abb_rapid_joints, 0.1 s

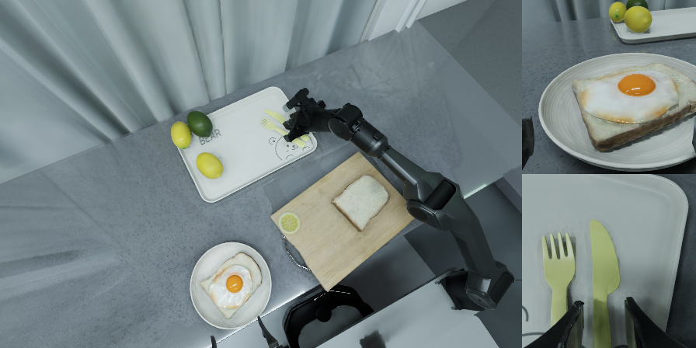R joints 20 144 -141 4 49 -5, 610 -76 31, 61 26 -74, 39 -92 0, 26. L joints -4 -1 2 2 14 0, 179 287 60, 98 -6 -21, -7 -100 -4, 99. Camera 251 194 763, 32 -15 -94, -44 -90 0
T_ROB_R: MoveAbsJ [20.1,144.0,-141.1,4.1,49.4,-5.3], vmax, fine, tool0;
T_ROB_R: g_MoveTo 26.2;
T_ROB_L: MoveAbsJ [-3.6,-1.2,2.5,1.9,14.2,-0.4], vmax, fine, tool0;
T_ROB_L: g_MoveTo 99.4;

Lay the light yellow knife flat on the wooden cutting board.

T_ROB_R: MoveAbsJ [20.2,143.4,-137.9,4.2,46.2,-5.3], vmax, fine, tool0;
T_ROB_R: g_MoveTo 27.0;
